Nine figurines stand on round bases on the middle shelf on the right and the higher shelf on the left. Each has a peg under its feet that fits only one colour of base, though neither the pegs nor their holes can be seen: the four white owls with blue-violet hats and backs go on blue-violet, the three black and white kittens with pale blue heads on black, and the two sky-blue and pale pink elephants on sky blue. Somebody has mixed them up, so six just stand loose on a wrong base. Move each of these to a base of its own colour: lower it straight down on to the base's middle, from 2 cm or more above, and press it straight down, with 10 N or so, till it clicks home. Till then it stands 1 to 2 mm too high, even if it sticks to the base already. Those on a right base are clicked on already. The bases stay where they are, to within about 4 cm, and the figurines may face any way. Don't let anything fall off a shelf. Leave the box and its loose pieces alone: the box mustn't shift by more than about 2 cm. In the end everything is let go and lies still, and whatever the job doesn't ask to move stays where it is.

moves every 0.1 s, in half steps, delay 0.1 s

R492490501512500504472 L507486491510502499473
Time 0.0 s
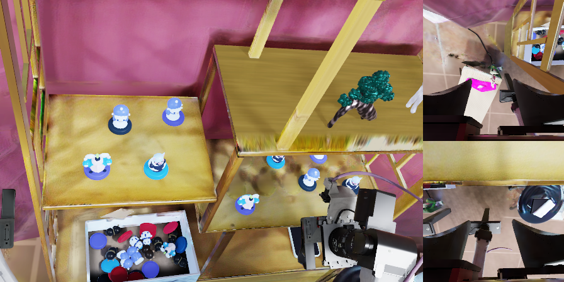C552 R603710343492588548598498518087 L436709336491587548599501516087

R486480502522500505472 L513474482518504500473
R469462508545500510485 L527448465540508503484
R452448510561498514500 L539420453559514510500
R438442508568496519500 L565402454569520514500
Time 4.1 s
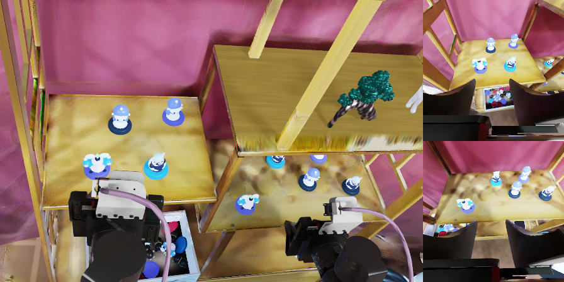C552 R586690357489526596599500512059 L492655339491510599600498510071

R500472633503556505500 L464532543499508508500
R498490633501558504500 L485528536497514508500
R497498625503558505500 L496522526497514506500
R496504598508550503500 L508514517497514506500
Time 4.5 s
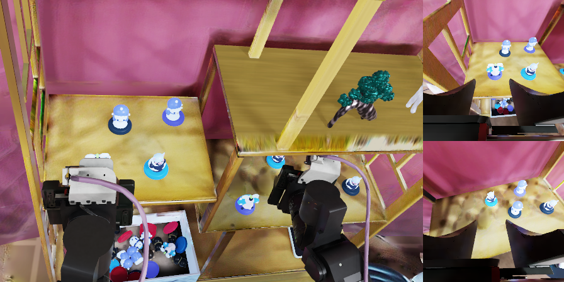C552 R582693382514529595599499486059 L485659346488510599599498512071

R496492576514544504500 L510514514495512505500
R498488546512534502500 L509510509497510504500
R495488534512526502500 L507508509497508504500
R498506516504516499500 L507508507497506504500
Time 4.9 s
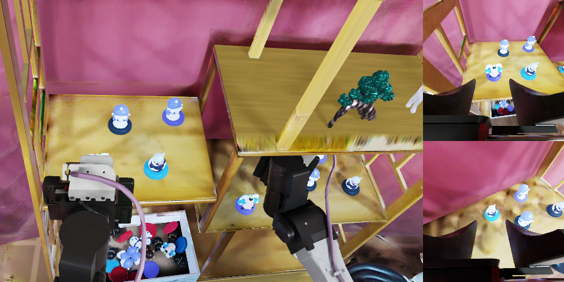C552 R582695393531525592595500468059 L485660347491510599600499509071

R497526504497508495500 L505506505497504504500
R496524499495504495500 L505506505497504504500
R492522499494500497500 L503506505497504504500
R490510501 L505506505
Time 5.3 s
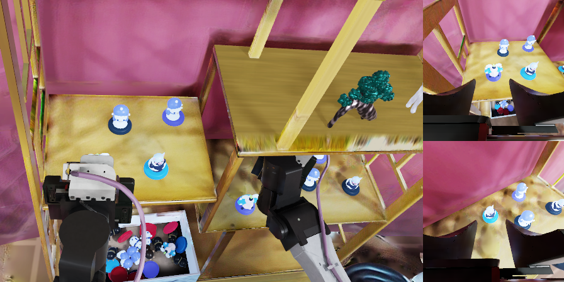C552 R583697393535525590593499464059 L486660347491510599600499509071

R490510501 L503506505
R490510501 L502504502
R490510501
R490510501
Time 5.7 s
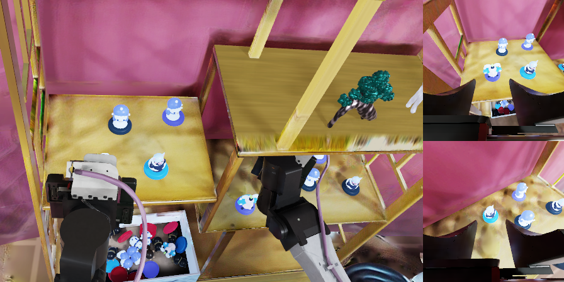C552 R582697393535525590593499464059 L486661347493511599600501507071

R494508501
R498506502
hold
hold
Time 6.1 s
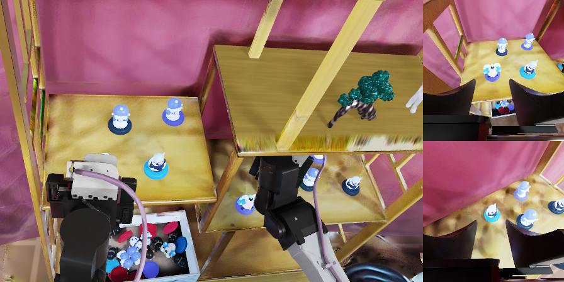C552 R581698393534526590594498465059 L486661347493511599600501507071

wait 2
R504504513 L498504516
R509508525 L496508530
R515514540 L497516548
R521516549 L498524556
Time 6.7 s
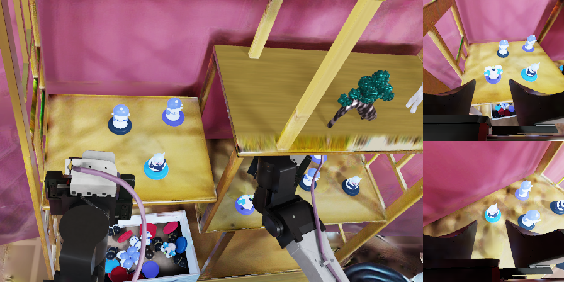C552 R582700396535526590593498464059 L485661351492510599600500508071

R522518545 L499528552
R517518539 L500526542
R508516527 L502516527
R505514521 L502512516
